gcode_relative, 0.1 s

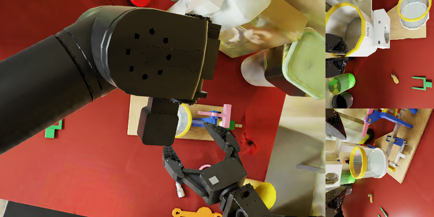R 426 28 194, 57 43 -70, -61 79 -1, 92. L 548 197 258, 25 5 -97, -20 98 0, 4. Camera 366 336 868, 12 -35 -93, 28 -89 37

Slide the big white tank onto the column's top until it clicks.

T1 G91 G1 X0.0 Y0.0 Z0.0 A0.0 B0.0 C0.0 S92.4
T2 G91 G1 X0.6 Y-0.6 Z-0.5 A0.0 B0.0 C0.0 S0.0
